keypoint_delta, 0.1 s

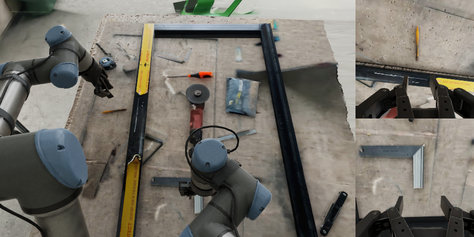R 74 872 275, 1 100 2, 100 -1 -2, 65. L -266 875 690, 32 95 5, -14 0 99, 39. Camera 1014, 0 84 54, 100 0 0

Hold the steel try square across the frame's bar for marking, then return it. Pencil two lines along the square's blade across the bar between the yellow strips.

done
